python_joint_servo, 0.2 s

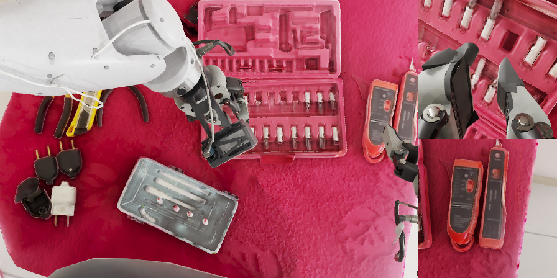R joints -90 -80 92 -127 -77 -4 64, 450 -230 163, 80 15 -59, 18 -98 0, 121. L joints -2 -61 27 -81 86 -33 19, 416 35 63, -5 -55 -83, -61 67 -41, 12. Camera 197 8 956, 19 6 -98, 29 -96 0
right.servo_j([-1.572, -1.392, 1.598, -2.223, -1.341, -0.071, 1.116])
right.gripper.move(0.121)
left.servo_j([-0.029, -1.069, 0.469, -1.406, 1.502, -0.571, 0.328])
left.gripper.move(0.012)

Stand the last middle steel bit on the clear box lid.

left.servo_j([-0.047, -1.133, 0.486, -1.399, 1.554, -0.587, 0.249])
